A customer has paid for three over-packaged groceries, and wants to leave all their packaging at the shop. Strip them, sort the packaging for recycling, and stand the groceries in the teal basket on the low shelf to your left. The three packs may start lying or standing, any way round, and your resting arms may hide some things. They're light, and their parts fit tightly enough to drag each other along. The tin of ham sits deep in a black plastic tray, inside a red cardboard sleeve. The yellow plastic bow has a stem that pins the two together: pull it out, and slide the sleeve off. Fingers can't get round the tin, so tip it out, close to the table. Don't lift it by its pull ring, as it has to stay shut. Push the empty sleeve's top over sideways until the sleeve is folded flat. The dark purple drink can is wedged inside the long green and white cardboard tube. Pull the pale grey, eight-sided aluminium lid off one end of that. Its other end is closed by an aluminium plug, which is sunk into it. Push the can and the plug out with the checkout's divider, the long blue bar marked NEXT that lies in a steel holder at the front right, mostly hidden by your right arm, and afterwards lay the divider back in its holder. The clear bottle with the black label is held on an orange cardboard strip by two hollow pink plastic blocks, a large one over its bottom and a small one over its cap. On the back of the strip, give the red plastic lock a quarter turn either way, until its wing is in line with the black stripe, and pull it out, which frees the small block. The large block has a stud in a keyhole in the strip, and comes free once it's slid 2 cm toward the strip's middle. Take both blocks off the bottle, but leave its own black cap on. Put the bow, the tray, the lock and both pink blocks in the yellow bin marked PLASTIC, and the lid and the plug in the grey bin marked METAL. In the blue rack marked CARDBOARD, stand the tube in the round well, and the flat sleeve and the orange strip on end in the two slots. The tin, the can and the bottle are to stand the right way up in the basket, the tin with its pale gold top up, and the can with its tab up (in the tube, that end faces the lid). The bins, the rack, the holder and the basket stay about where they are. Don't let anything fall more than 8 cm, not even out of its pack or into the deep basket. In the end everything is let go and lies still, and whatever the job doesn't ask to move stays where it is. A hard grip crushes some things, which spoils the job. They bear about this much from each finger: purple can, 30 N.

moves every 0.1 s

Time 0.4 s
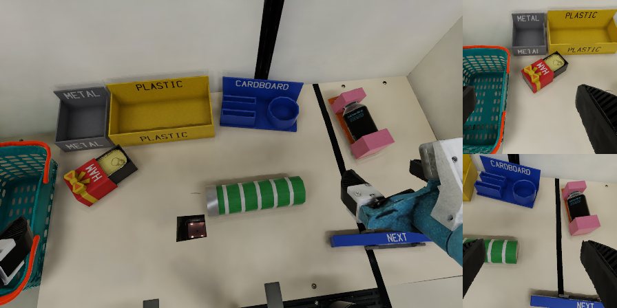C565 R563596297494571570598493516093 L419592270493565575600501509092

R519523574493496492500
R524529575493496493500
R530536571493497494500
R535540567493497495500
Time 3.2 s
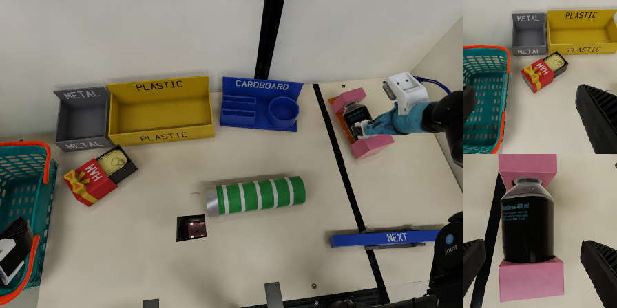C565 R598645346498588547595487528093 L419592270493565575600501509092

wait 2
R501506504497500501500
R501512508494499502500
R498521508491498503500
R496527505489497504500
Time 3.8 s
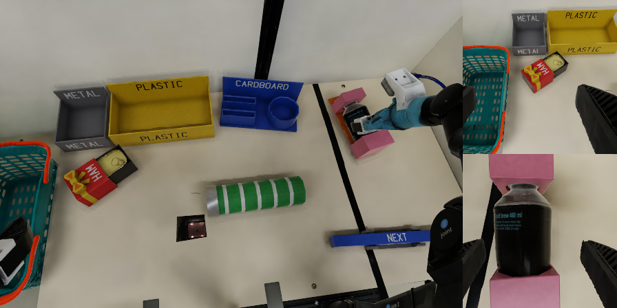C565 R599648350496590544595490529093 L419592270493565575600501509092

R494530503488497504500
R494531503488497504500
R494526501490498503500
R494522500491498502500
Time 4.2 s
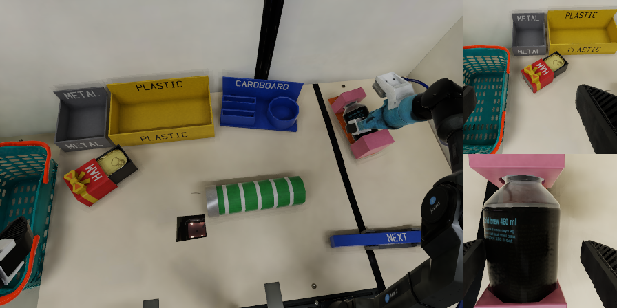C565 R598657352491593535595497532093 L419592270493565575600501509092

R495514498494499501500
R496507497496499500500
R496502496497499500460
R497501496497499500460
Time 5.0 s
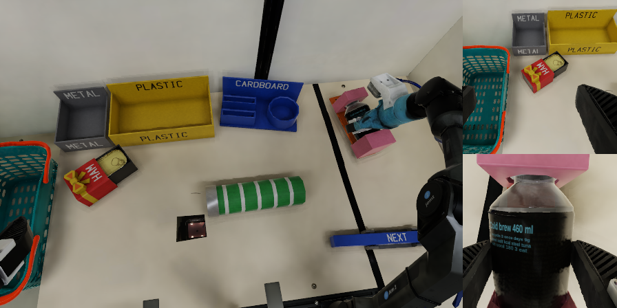C565 R597660353490594532594499533071 L419592270493565575600501509092

R499492495501501499490
R499482495504501497490
R499472496508502496490
R499463499511503495490
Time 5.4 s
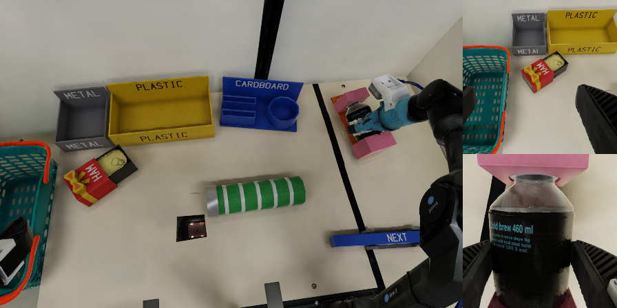C565 R597657351491594534595497532070 L419592270493565575600501509092

R500461502512503495490
R500463504512502495490
R500474503508501497490
R499483503505501498490
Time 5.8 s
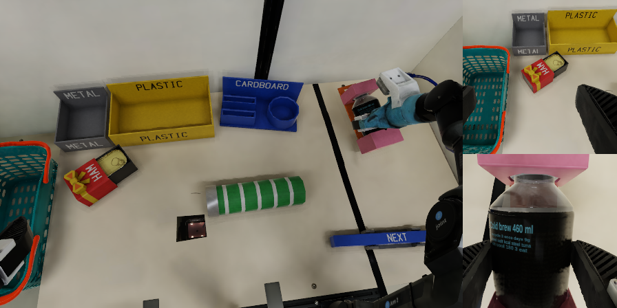C565 R597650351495591542595491529070 L419592270493565575600501509092

R498488502504500498490
R498489502503500499490
R499488502503500499490
R499487503504500498490
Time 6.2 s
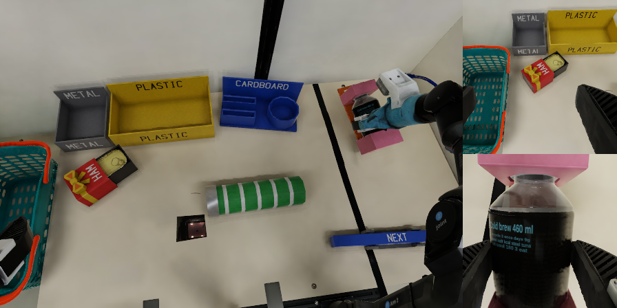C565 R597650351496591542595491529070 L419592270493565575600501509092

R498487503503500499490
R498488503503500499490
R499488503503500499490
R498487503504500498490
R498487503504500498490
R499488503503500499490
R499487503503500499490
R499487503503500499490
R498487503503500499490
R498487503503500499490
R498487503503500499490
R498487503503500499490
R498487503503500499490
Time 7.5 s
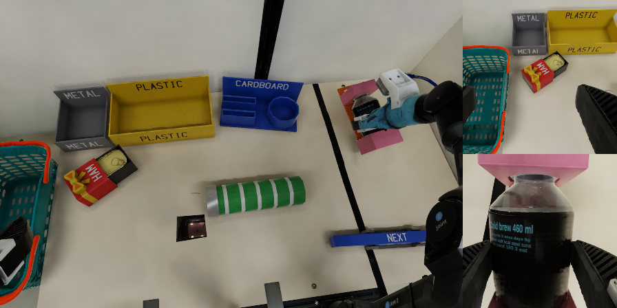C565 R597650351496590542595491529070 L419592270493565575600501509092

R499488503503500499490
R499491502
R500494502
R500497501
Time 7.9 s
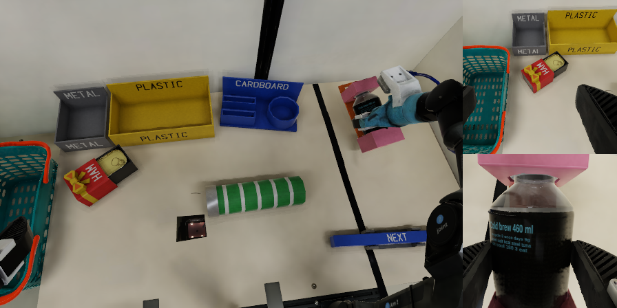C565 R597648351496590544595490529070 L419592270493565575600501509092

R500497501
R500497501
R485492503503503505490 L509498510501501495500
R469487505505506510490 L518497519502503489500
R446479505508512520490 L534492533504504480500
R430474505509516528490 L547486543506505472500
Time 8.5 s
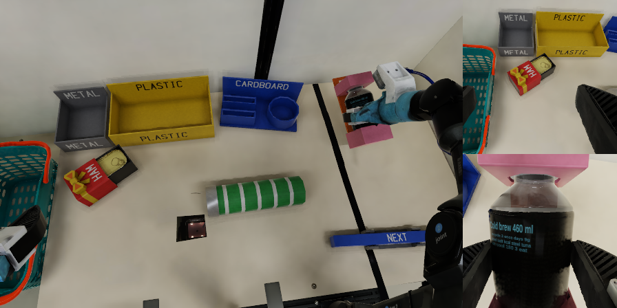C565 R586643353489586549598501521070 L425592276503565576599489506092

R423470502508518534490 L556484546506505467500
R423467499507519536490 L560484546504504465500
R427466495504519537490 L563485543500503464500
R431466492502519537490 L564485540498502463500
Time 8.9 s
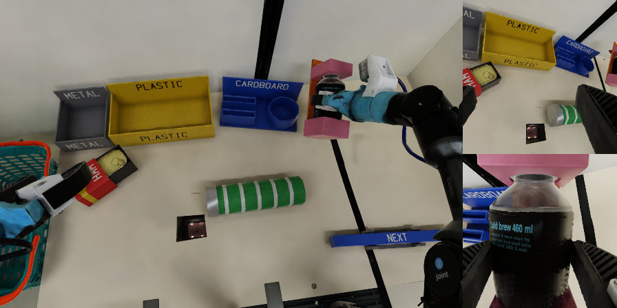C565 R563634352471576558594532505070 L441590288527559576591458501092

R436466488499518538490 L565487535495502463500
R439467485498518538490 L565489533492501464500
R444468482495517538490 L565489528490500465500
R448469481494517538490 L565491526488499465500
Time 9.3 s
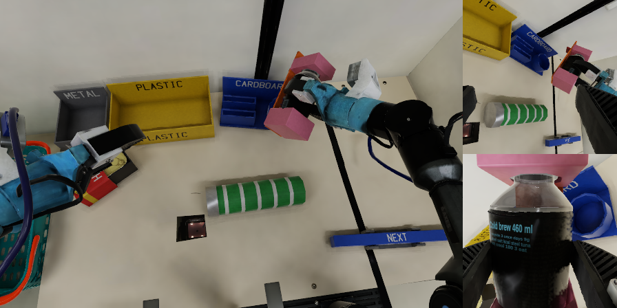C565 R539621346453560564569571484070 L465590300552551569565424508092

R453470478492516538490 L565494522485498465500
R457471477490515538490 L565496520483497466500
R463474475488514538490 L563498516481496467500
R466475475487513537490 L562500514480495468500
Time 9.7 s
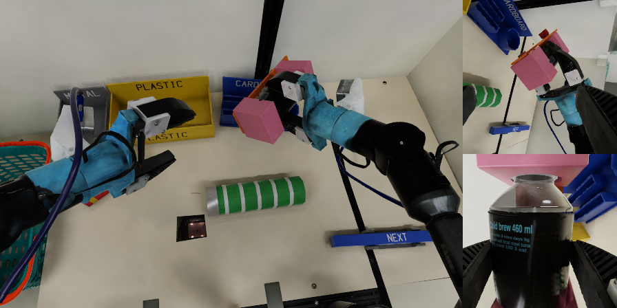C565 R525611339442545568530589467070 L486591306566544561534410528092

R473480477487511533490 L552501512482495473500
R478484479488509529490 L543501510485496478500
R484489483490506522490 L530499508490497485500
R489493487492504516490 L521497507494498490500
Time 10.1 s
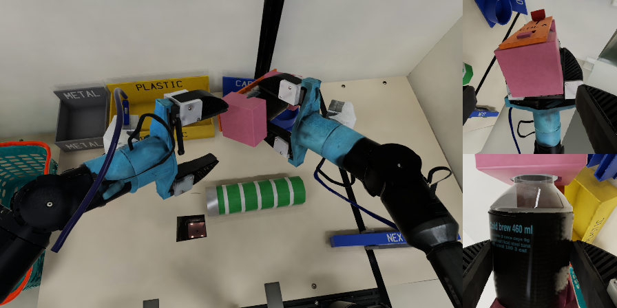C565 R517605332437535569500589454070 L500594309572539557513411544092

R494497493495502509490 L511495505498498494500
R497499496497501505490 L506494503500499497500
R498501498 L504494502
R498502498 L503495501
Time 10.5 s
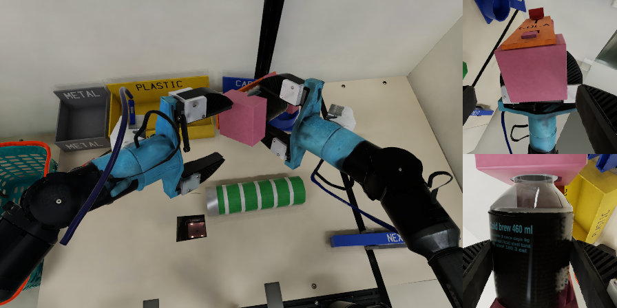C565 R517604331437534570494588452070 L501594309573538557511412546092

R498502498 L503496501
R498502498 L503496501
R498502498 L503495501
R498502498 L503496501
R498502498 L502496501
R498502498 L502496501
R498502498 L502496501
R498502498 L502496501
R498501498 L502496502
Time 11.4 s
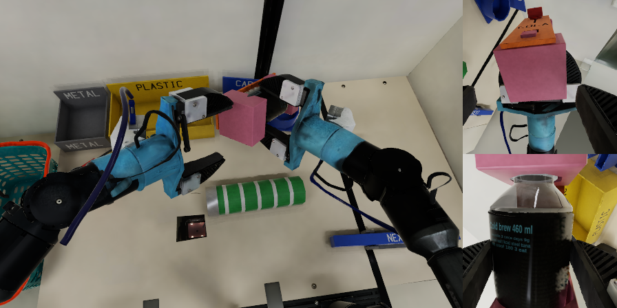C565 R517604331437534570493587451070 L501594309573538557510412546092

R498501499 L502496501
R498500499 L502497501
R498500499 L502497501
L502497501
L501498500
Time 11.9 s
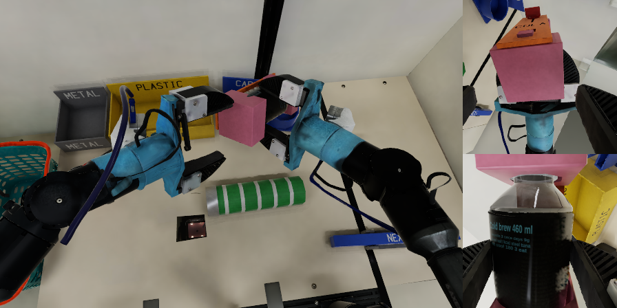C565 R517604331436534569493587451070 L502593310573537557510411545092

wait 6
L510503505498499497500
L517506509497498495500
L515506509497499495500
L514505510497498496500
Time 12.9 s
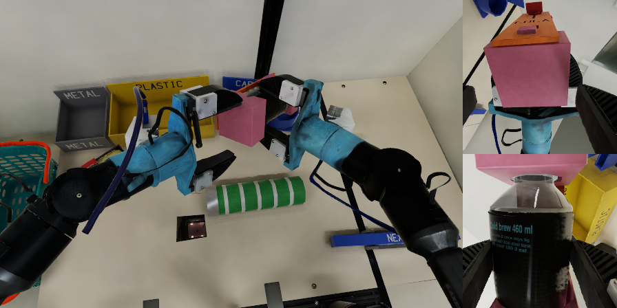C565 R517604331436534569493587452070 L506595312574536557505412548092

L513503510498499496500
L513502510498498496500
L511503509498499497500
L509503508
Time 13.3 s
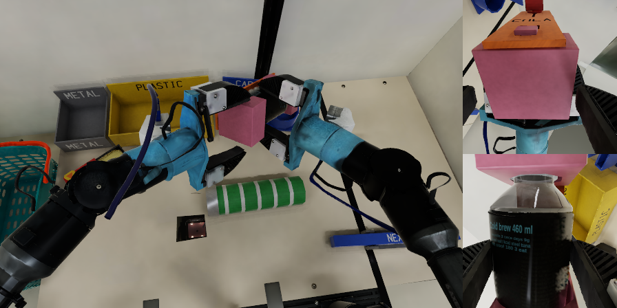C565 R517604331436534569493587452070 L510597315574535558502413550092

L507502507499499498500
L507501506
L507501506499499498500
L507501506
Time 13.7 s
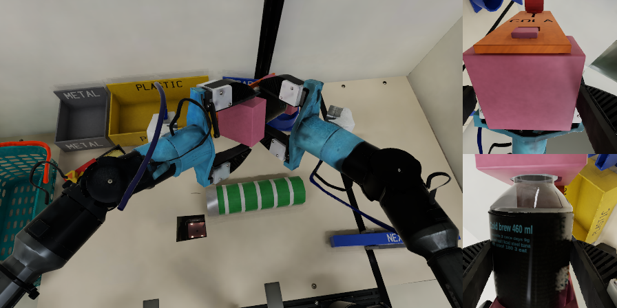C565 R517604331436534569493587452070 L512598317574534558499414551092

L505501504499499498500
L503500502
hold
L501500500500500500460
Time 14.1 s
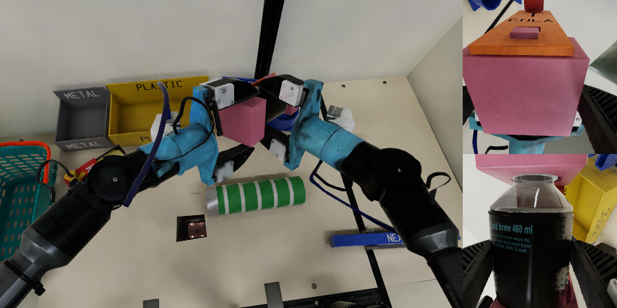C565 R517604331436534569493587452070 L513598318574533559498414552085

L501500500500501500460
L501500500500501500460
L501501499500501500460
L501501499500501500460
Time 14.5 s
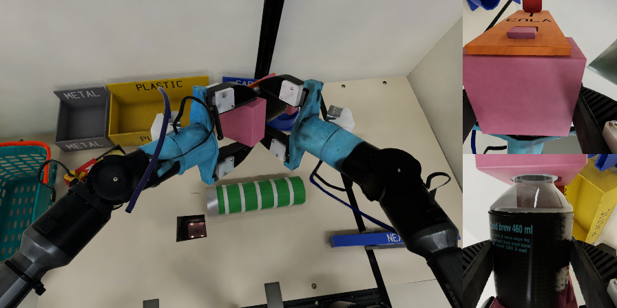C565 R517604331436534570493587452070 L513598318574533559497414551076

L500501499500501500460
hold
L500502499
hold
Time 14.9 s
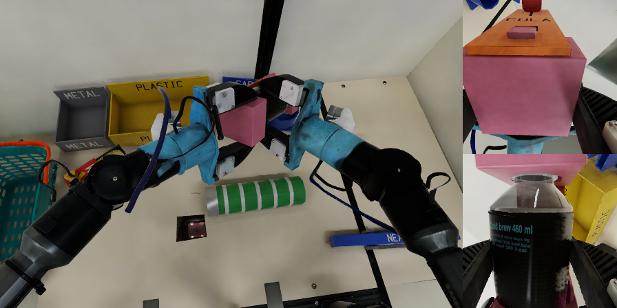C565 R517604331437533570493587452070 L514597318574532559497414551076

hold
hold
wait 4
R500500499500500500522
R500500499500500500522
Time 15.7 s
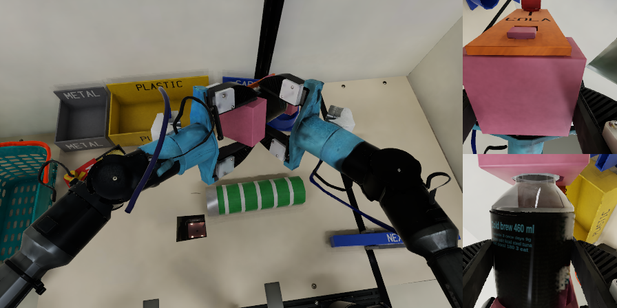C565 R517604331437533570493587452081 L513598318574533558497414551076

R500500500500500500518
hold
L500497500
L500497500
L500497500
R500502499 L493502509
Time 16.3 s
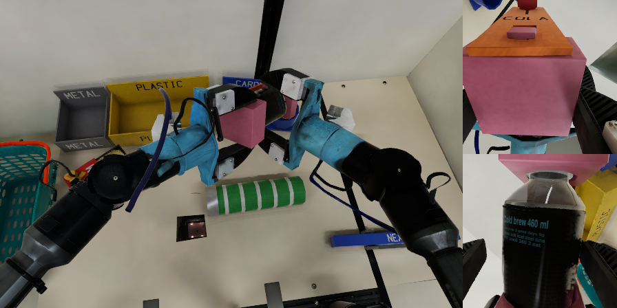C565 R517604331437533570493587452091 L513599318575533558498415552076

R500504499 L486506517
R500504500 L479510525
R501504500 L474513530
R497508498495498498500 L471513527505501505490
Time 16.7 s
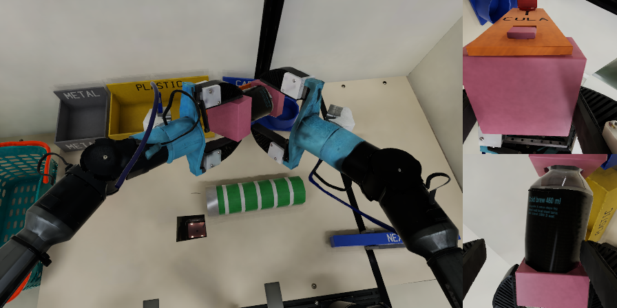C565 R516603331436532570492588452092 L507606325574536557500416554076

R493513496492496497500 L470508521509502508490
R484522488484492496500 L471512509515509516490
R476534482477489495500 L472519499518514522490
R476543478472490493500 L476525488520521525490
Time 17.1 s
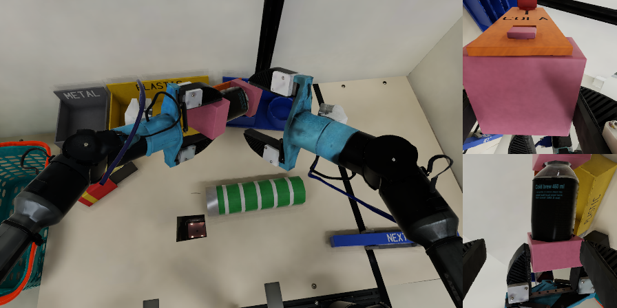C565 R511605328432543559497580440092 L495615329572543555520412542076

R480548476470492491500 L481529480520525526490
R485546477471496489500 L486528471518529524490
R488541478473498489500 L489526466517531522490
R491532482479499490500 L493519465514529517490
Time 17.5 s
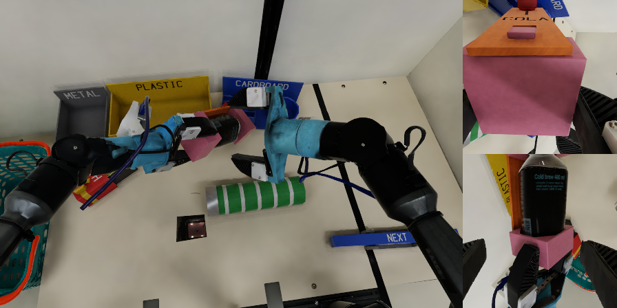C565 R504615321433563539508559420092 L490627319575555538553417516076

R492526485483499491500 L496513466513527512490
R495520491489499493500 L499505474510521508490
R497518495492500494500 L500500480509516505490
R500516498495500496500 L500494490506509502490
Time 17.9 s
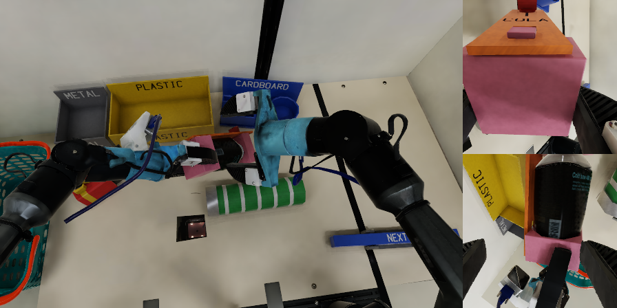C565 R502618318436569532511550414092 L489632310576560525562422496076

R501515499496500496500 L500491496505504500490
R502514499497500497500 L500489500504501499490
R502513499497500497500 L500488501503500499490
R503513499497500497500 L500488501503500499490
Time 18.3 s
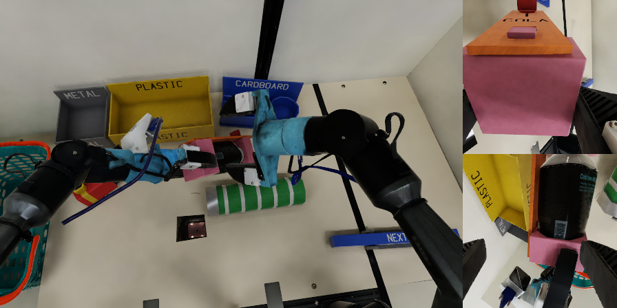C565 R501618318436570532511549414092 L489633309576561523563423493076

R503513498497500497500 L500487502503500498490
R503513498497500497500 L501487502503500498490
R503513499498500497500 L501487502503500498490
R503513499498499497500 L502486502503500498490
R503513499498499497500 L502486501503500498490
R503513499498499497500 L502486501503500498490
R503513499498499497500 L502486502503500498490
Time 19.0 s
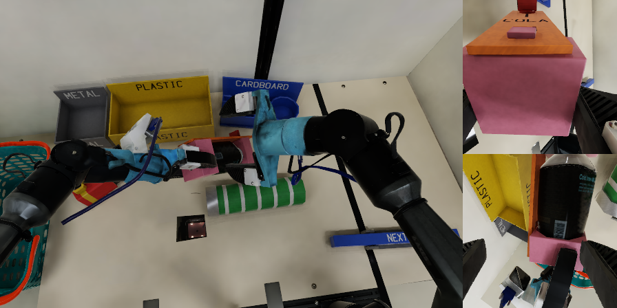C565 R501619318436570531511549413092 L489633309576561523564423493076

R503513499498500497500 L502486502503500498490
R502512498498500497500 L502486502503500498490
R502509498 L502486502503500498490
R502508498 L501487502503500498490
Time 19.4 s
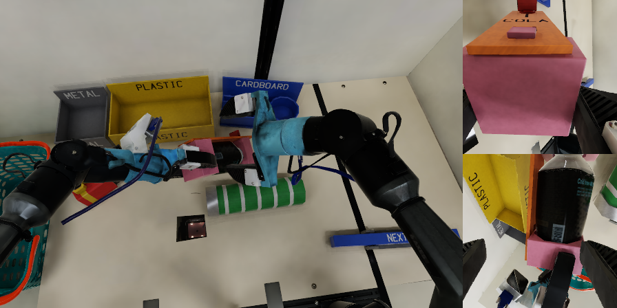C565 R502620318437571531513549414092 L489633309576561523564423493076

R502508499 L501487502503500498490
R502508499 L501490501
R502508499 L501491501
R502507499 L501492502
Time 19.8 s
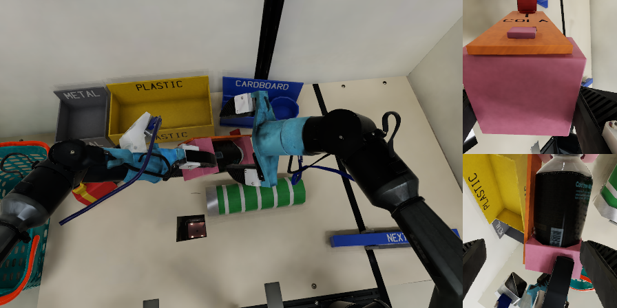C565 R502620318437571531513548413092 L489632309576560523563423492076

R501507499 L501492502
R501506498 L501492502
R501506498 L502493502
R501506498 L502493502
R501506499 L501493501
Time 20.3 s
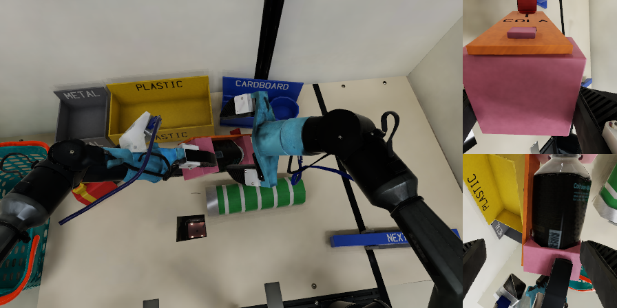C565 R502620318437572531513548413092 L489632309577560523563423492076

R502505499 L501494501
R501505499 L501494501
R501505499 L501495501
R501505499 L501495501
R498515497496499499500 L501495501
R495525496493498498500 L501495501
R491531496491497497500 L501495501
R488530496491496498500 L501496501
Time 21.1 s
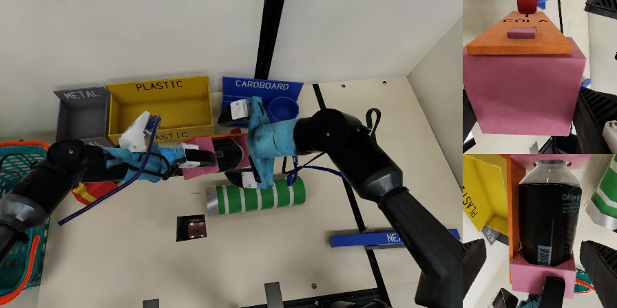C565 R500628318439575525515542410092 L489631309577559524563422491076

R490520496493497499500 L501497501
R489514498494497499500
R488509500495497500500
R488508500496498500500
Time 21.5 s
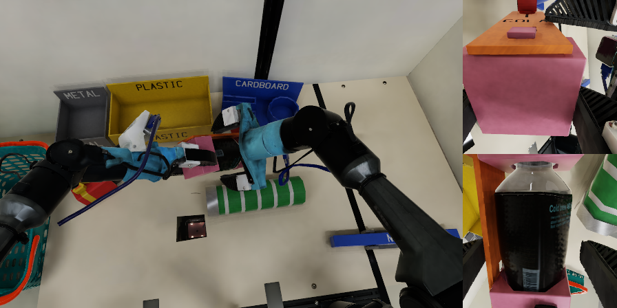C565 R497634317440578517520535408092 L489630309577559524562422491076

R490507500496498500500
R492504500497499500500
R493503500497499500500
R493504500497499500500
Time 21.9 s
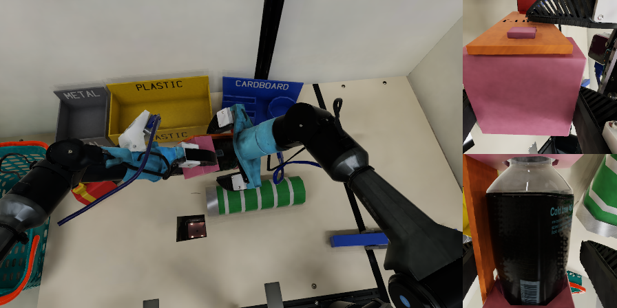C565 R495636317440579513521532408092 L489630309577559524562422491076

R494504500497499500500
R494505500497499500500
R495503500
R496501500
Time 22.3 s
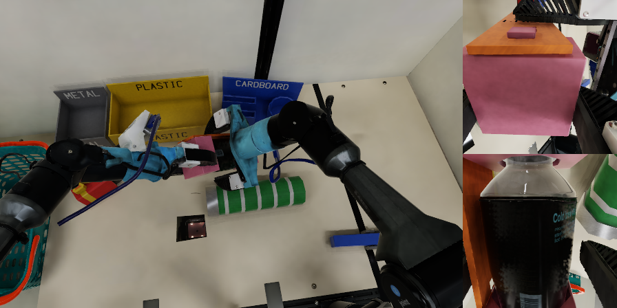C565 R494638318441580511522529407092 L489630309577559524562422491076

R497499500
R497498500499500501460
R497497499499500501460
R498498498499500501460
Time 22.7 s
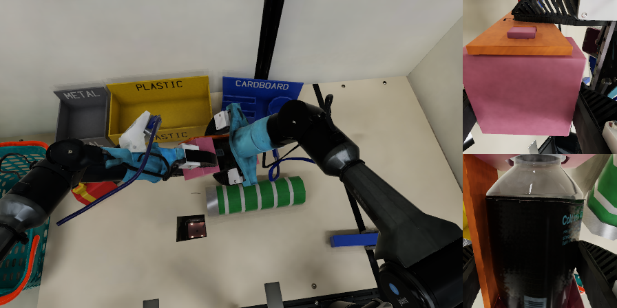C565 R494638319440579512521530407076 L489630309577559523562422490076

R498499497499499500460 L499500502
R498499497499499500460 L499500502
R498499497499500501460
R498499497
R498500497
R498500497
R498500496
R498500496
R498500496
R498500496
R498500496
R498500496
R498500496
R498500497
R498500497
R499500497
R498500497
R498500497
R498500497
R499500497
R499500497
R499500497
R499499497
R499499497
R499500498
R499500498
R499499497
R499499497
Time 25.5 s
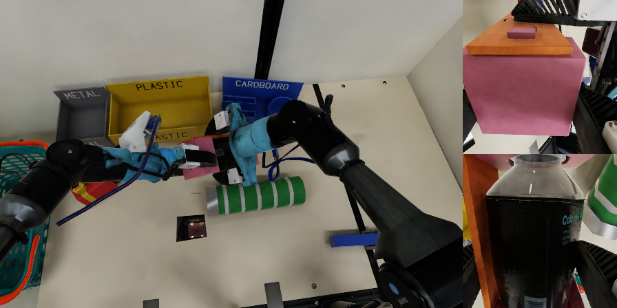C565 R493638319440579512521530407076 L489630309577559523562422490076

R499500497 L500499500500499500516
R499500498 L500500500500499500516
R499499497 L500499500500500500513
R499496501 L501506493498503501500
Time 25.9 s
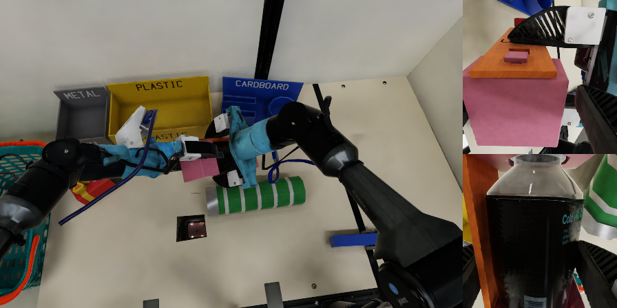C565 R493639317440580510521528406075 L489628312577557529561421492091

R499495502 L501508490498505502500
R499495502 L502509489498505502500
R499495502 L502509489498505502500
R508503504 L501510489497505502500
R517511507 L501511488497505503500
R525518509501499500490 L501511488497505503500
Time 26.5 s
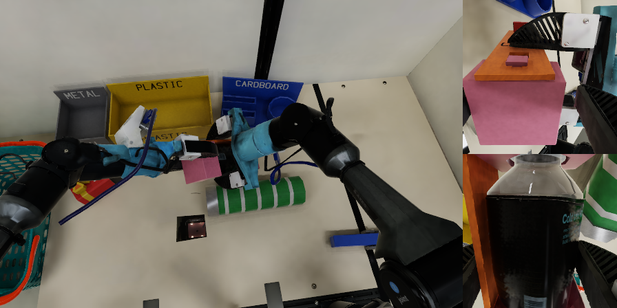C565 R495641317440579509522527406075 L489628312577557529561421493092

R532522512 L501511488498506503500
R529515514503499499490 L501509489500507503500
R523507515505499500490 L501507491502508504500
R517494515512494500490 L500501497511512506500
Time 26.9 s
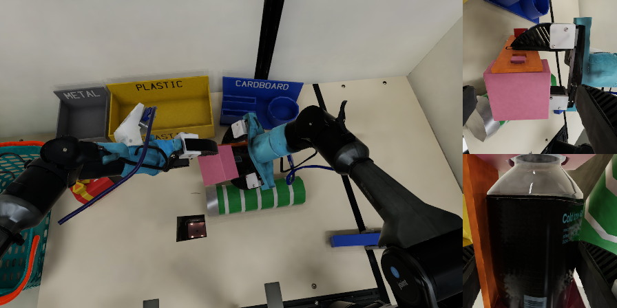C565 R504648319441580508525528407075 L489626313577556530561422489092

R515485515517489499490 L498495502519516508500
R514480512523482497490 L498491507526519511486
R513475510528478496490 L498489509529520512486
R513475509530475494490 L501490508530521513481
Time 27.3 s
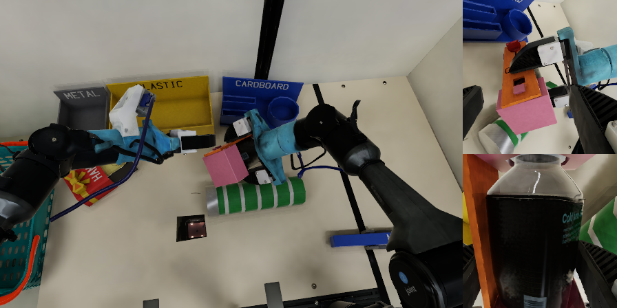C565 R507644320440579512543545422075 L488617319578551537563436456076

R513478509531473493490 L502494508530522514487
R513480510531474492490 L503498508529522515481
R513480510531474491490 L504502507528522516486
R513480510530474491490 L504505506528522516481
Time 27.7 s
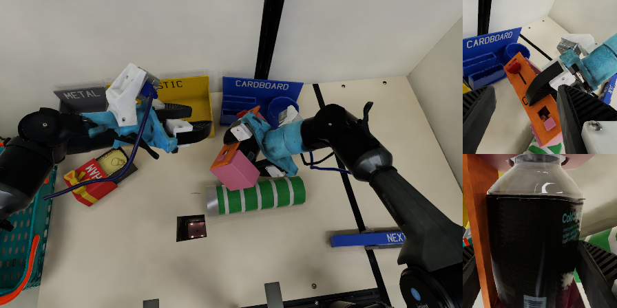C565 R509640320441579516567559455075 L489608326578546542559467426052

R514479511530475491490 L504506505528522517487
R514478511530475491490 L503507504528522518487
R513476511530476490490 L503506504528522518493
R512476510529477490490 L503507502528522518500
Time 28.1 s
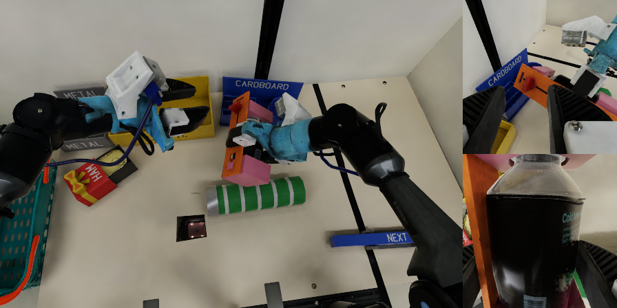C565 R512636321442579521579560494075 L489602332579542545547507412037

R511476509528478491490 L503508500527521518500
R510476509526480492490 L505512499522519517500
R509476508525482492490 L508515499518517515500
R508479508520486494490 L509520498511514511500
